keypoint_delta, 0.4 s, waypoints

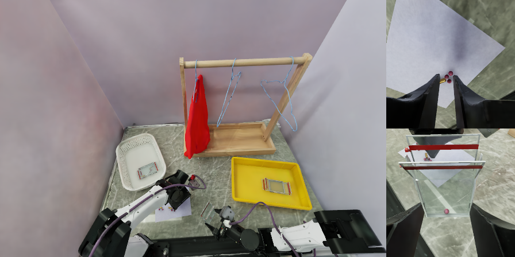R 56 784 163, -79 19 58, 59 -2 81, 66. L -110 848 242, 16 97 18, 63 4 -78, 19. Camera 893, -2 75 66, 100 3 0

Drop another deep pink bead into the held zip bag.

R500500500507500510493500490 L496512497501501484496504492
